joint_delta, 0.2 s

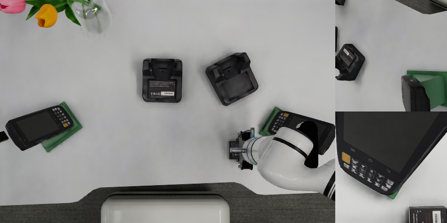R joints 43 96 -150 -71 -122 -61 -33, 280 -190 19, 0 0 -100, -100 4 0, 46. L joints -2 -64 105 76 67 59 -8, 310 342 189, 33 -50 -80, -45 66 -60, 54. Camera 296 -4 878, 10 -1 -99, -3 -100 0

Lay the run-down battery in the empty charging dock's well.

R509473511459511474508454 L500500500500500500500501
